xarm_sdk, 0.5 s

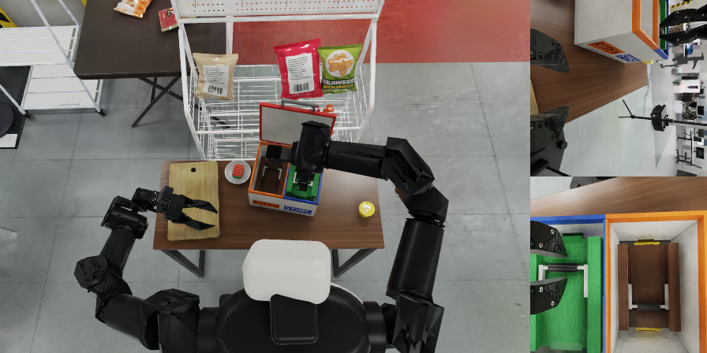R 461 -89 166, 0 -1 -100, 98 -22 0, 28. L 362 222 109, -20 -89 -41, -98 22 0, 47. Camera 9 43 1347, 38 0 -93, -3 -100 -1
right.set_servo_cartesian([460.7, -88.7, 165.8, -179.8, 0.5, 77.3])
right.set_gripper_position(249)
left.set_servo_cartesian([361.7, 222.3, 109.3, 179.4, -65.7, -102.0])
left.set_gripper_position(423)

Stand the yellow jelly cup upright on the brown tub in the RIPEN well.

right.set_servo_cartesian([450.0, -125.1, 201.7, -179.8, -1.6, 76.8])
right.set_gripper_position(351)
left.set_servo_cartesian([361.7, 222.2, 109.3, 179.2, -65.7, -101.9])
left.set_gripper_position(433)
